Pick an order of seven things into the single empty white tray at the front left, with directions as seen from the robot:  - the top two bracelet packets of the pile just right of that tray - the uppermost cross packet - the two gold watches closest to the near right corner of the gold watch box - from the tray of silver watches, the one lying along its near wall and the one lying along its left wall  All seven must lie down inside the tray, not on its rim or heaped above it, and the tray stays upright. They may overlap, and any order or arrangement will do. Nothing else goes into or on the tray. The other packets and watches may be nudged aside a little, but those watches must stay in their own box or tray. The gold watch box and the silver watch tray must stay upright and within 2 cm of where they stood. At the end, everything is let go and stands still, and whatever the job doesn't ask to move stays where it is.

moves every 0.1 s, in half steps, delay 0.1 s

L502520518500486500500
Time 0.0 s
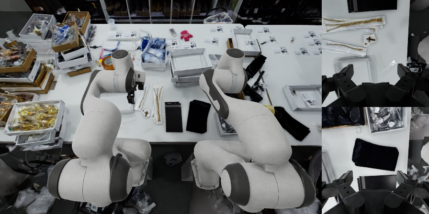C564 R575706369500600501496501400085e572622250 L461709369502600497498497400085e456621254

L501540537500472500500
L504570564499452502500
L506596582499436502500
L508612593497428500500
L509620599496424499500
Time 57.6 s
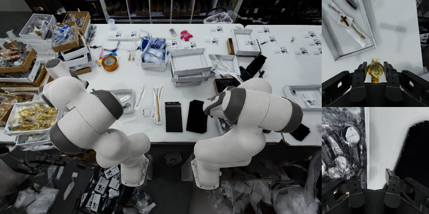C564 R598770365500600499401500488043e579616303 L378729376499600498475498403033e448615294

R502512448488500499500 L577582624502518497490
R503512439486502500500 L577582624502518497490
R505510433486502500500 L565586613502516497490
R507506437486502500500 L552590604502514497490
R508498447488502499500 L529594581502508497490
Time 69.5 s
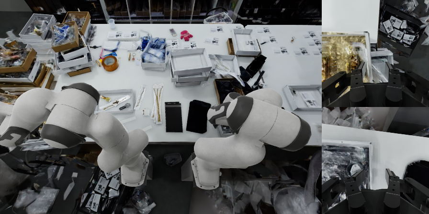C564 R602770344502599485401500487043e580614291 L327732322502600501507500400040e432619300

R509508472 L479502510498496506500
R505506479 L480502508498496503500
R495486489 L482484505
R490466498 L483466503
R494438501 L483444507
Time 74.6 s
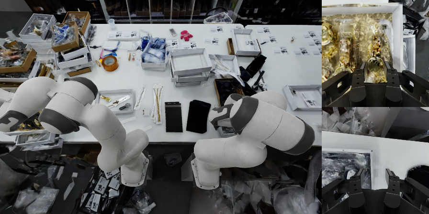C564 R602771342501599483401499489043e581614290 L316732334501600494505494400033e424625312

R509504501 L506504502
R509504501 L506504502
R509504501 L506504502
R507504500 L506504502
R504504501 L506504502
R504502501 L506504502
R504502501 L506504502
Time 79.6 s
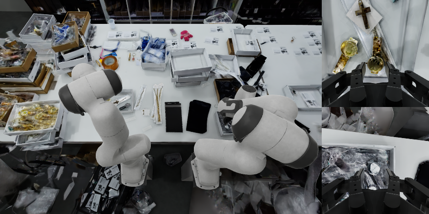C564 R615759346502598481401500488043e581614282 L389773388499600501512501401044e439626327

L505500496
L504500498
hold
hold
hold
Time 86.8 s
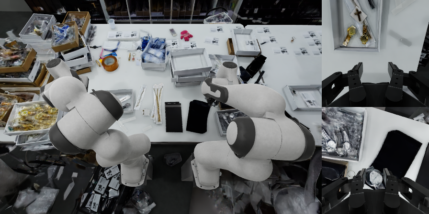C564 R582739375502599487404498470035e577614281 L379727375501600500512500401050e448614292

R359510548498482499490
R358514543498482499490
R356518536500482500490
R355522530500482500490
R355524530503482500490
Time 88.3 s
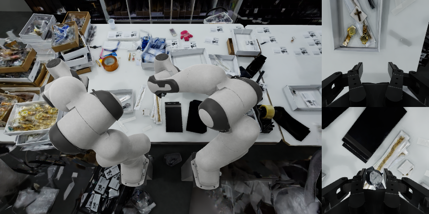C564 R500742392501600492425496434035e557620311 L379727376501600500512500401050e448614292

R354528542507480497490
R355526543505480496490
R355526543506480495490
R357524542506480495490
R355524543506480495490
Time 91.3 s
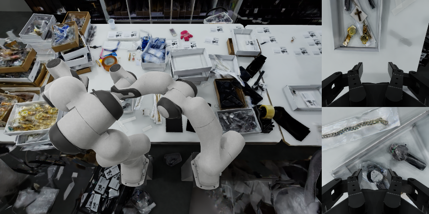C564 R433772406501600500451500413049e521663340 L378728376501600500512500401050e448614293

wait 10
R501472498
R501444498
R507410497
R513384492
R540374481
R561374472494500498500
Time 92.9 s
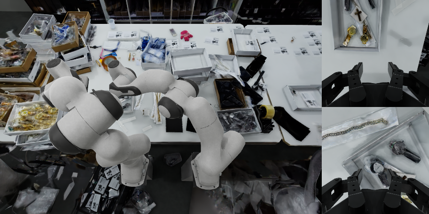C564 R433762408500600503451502413049e523658338 L378728376501600500512500401050e448614293

R596392457492500497500
R624408448490500498500
R644426437488498499500
R653434431490496500500
R654438429492496501500
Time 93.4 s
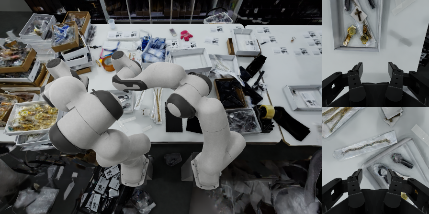C564 R447743406502600503450503414049e533641331 L379728376501600500512500401050e448614293

R652440428493496503500
R651440427495496504500
R647440429495496504500
R628448435497496505500
R609456442497496505500
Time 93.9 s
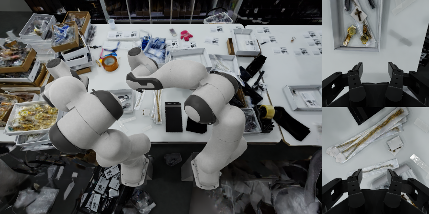C564 R473732399503600501450502413049e548625319 L379728376501600500512500401050e448614293

R569474453497496505500
R540488464497496505500
R517498473495496507500
R505502479495496507500
R501504484495498507500
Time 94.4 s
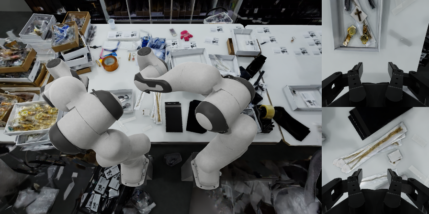C564 R484728395503600501450503413049e555620310 L379728376501600500512500401050e448614293

R502502487497498505500
R502498490
R503496492
R501496496
hold
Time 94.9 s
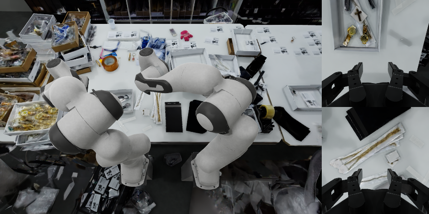C564 R485728393501600500451500413049e555619309 L379728376501600500512500401050e448614293

hold
hold
hold
hold
hold
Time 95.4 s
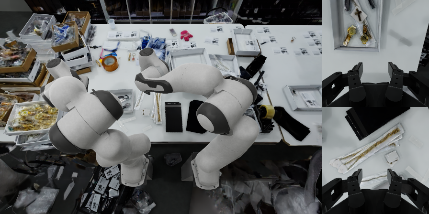C564 R484728392501600500451500413049e556619309 L379728376501600500512500401050e448614293

hold
hold
hold
hold
hold
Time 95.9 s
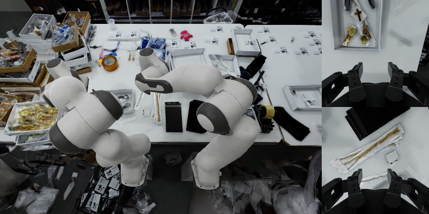C564 R484728393501600500451500413049e556619309 L379728376501600500512500401050e448614293

hold
hold
hold
hold
hold
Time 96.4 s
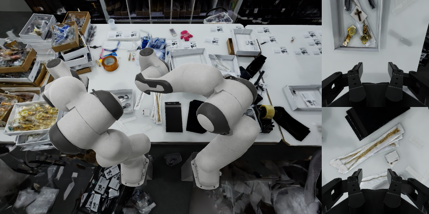C564 R484728393501600500451500413049e556619309 L379728376501600500512500401050e448614293

done
